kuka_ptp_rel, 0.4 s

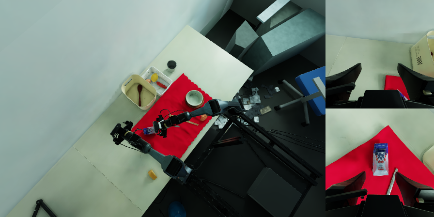R joints 56 138 -112 -4 39 7, 340 183 63, 32 41 -86, 79 -62 0, 81. L joints 7 109 -84 0 31 0, 505 363 202, 66 9 -74, 13 -99 -1, 100. Camera 195 311 1376, 16 -20 -97, -77 -64 1

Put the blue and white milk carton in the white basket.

R: PTP_REL {A1 0.07, A2 4.06, A3 -2.97, A4 -0.30, A5 -1.12, A6 0.35}
R: GRIP(81.4)
